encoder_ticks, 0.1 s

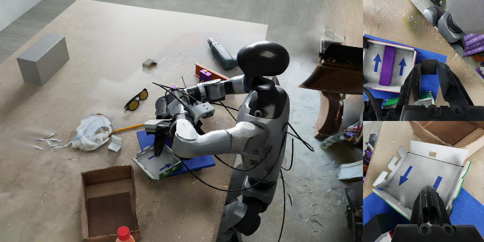R joints -77 -8 53 50 36 27 60, 309 109 75, -16 77 -62, 97 0 -24, 0. L joints -105 66 -89 -27 -48 23 -68, 176 39 143, -34 -35 -87, -79 61 6, 23. Camera -112 938 1047, 28 -70 -66, -93 -38 0
1176,1953,2657,2617,2453,2358,2731,0,856,2795,1032,1744,1498,2310,1272,23

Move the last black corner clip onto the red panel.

1178,1955,2667,2621,2448,2377,2723,0,867,2682,1049,1815,1525,2285,1260,0
